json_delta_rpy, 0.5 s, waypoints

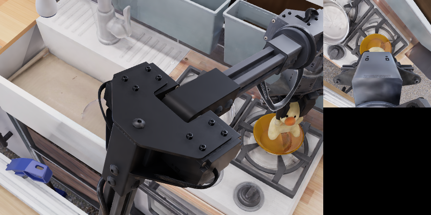R 356 -72 112, 1 -1 -100, 72 -69 1, 26. Camera -24 -111 602, 46 33 -83, 58 -81 0

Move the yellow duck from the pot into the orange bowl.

{"arm": {"position": {"x": -0.6, "y": -2.8, "z": -6.1}, "rotation": {"roll": 0.2, "pitch": 0.9, "yaw": 0.6}, "grip": 0.27}}
